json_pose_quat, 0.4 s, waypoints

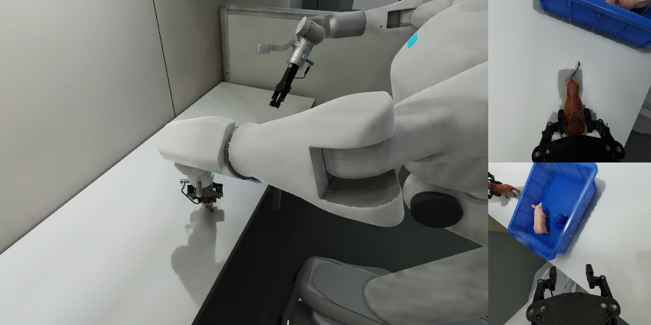R 491 -172 151, 23 56 -79, 55 -75 -37, 47. L 527 240 49, 20 -36 -91, -88 -48 0, 32. Camera 210 675 586, 34 -71 -62, -90 -43 0
{"right": {"position": [0.491, -0.172, 0.151], "rotation": [0.256, -0.914, -0.247, -0.193], "gripper": 0.047}, "left": {"position": [0.527, 0.240, 0.049], "rotation": [0.108, 0.841, -0.498, 0.180], "gripper": 0.032}}

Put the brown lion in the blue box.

{"right": {"rotation": [0.257, -0.915, -0.247, -0.192]}, "left": {"position": [0.529, 0.240, 0.055], "rotation": [0.108, 0.842, -0.497, 0.180], "gripper": 0.000}}
